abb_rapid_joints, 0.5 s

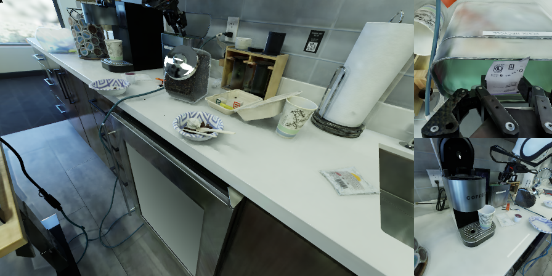R joints 5 36 2 -73 -8 137 12, 845 85 226, 48 -1 -88, 3 100 1, 52. Camera 207 -673 282, 64 52 -56, 67 -73 10
MoveAbsJ [4.8,36.2,2.4,-72.6,-7.7,137.1,11.9], vmax, fine, tool0;
g_MoveTo 51.9;

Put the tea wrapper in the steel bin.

MoveAbsJ [5.1,45.1,2.2,-62.8,-7.8,132.9,12.2], vmax, fine, tool0;
g_MoveTo 11.2;
